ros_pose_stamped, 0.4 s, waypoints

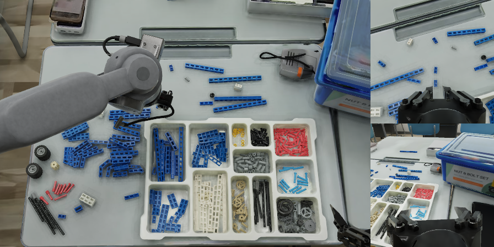R 302 -317 138, 79 22 -56, 26 -97 -2, 88. L 552 64 33, 26 -9 -96, -28 -96 1, 19. Camera 111 2 997, 38 0 -93, 0 -100 0
right_pose: {position: {x: 0.3020, y: -0.3165, z: 0.1377}, orientation: {x: -0.877, y: -0.110, z: -0.462, w: 0.070}}
right_gripper: {position: 0.0878}
left_pose: {position: {x: 0.5524, y: 0.0640, z: 0.0333}, orientation: {x: 0.981, y: -0.137, z: 0.137, w: 0.025}}
left_gripper: {position: 0.0186}

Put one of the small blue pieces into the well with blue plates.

left_pose: {position: {x: 0.5597, y: 0.0650, z: 0.0134}, orientation: {x: 0.981, y: -0.137, z: 0.138, w: 0.021}}
left_gripper: {position: 0.0169}
